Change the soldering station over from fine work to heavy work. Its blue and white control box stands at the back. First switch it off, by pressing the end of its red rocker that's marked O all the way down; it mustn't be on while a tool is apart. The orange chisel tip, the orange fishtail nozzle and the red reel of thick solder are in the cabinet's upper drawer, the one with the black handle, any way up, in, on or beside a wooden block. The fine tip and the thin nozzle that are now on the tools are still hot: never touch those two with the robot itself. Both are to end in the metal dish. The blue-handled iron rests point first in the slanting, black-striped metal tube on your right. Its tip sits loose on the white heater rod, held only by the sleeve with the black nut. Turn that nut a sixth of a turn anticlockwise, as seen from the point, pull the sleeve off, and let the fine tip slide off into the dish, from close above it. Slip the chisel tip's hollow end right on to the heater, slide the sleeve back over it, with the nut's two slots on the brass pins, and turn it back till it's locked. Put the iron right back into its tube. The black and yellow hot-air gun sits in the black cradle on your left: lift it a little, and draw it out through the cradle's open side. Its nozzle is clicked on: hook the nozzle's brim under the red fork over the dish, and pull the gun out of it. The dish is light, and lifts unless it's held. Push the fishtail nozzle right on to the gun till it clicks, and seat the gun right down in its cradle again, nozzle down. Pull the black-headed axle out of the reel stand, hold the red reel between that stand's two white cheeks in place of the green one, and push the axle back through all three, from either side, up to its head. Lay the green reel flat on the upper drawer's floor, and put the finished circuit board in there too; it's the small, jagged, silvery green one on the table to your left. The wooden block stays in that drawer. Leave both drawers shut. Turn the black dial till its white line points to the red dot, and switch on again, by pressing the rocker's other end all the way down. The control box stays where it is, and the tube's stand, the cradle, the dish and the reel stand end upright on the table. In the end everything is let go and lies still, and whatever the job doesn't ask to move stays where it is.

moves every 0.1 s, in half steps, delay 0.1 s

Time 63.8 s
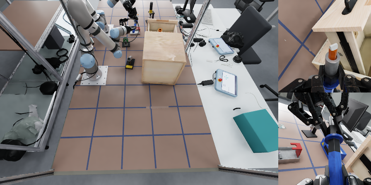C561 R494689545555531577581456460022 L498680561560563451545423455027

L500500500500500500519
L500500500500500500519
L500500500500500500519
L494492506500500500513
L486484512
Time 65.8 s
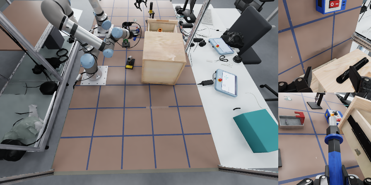C561 R497693513546559566589464471022 L520679613552572454582443505065

R462524252446498544490 L566528708470446544500
R444524252446498546490 L554528712470444544500
R430522258446496546490 L546528716472444544500
R416522270450496544490 L538528718472444544500
R408520280450496542490 L532528720472444544500
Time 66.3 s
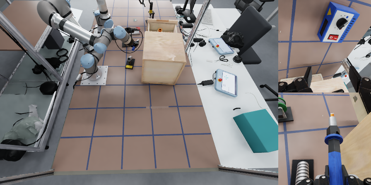C561 R493697477530583547595477479022 L530683644548576456587467536065

R402520286452498540490 L528528720474442544500
R398520290452498540490 L526528722474442542500
R408522316456498536490 L528536686478450536500
R416524340460500532490 L532546648482456530500
R440530398470500524490 L530550594488470522500
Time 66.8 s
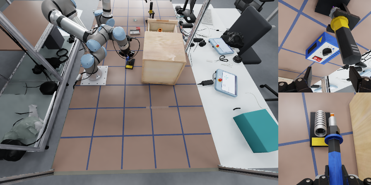C561 R480700446511596524598492485022 L535687675543580459577492563065

R460534448480500518490 L528552548492482514500
R478534486488500510490 L520538522496490508500
R490534510494500506490 L514526508498496504500
R496526516 L508514502
R498518514 L504506502
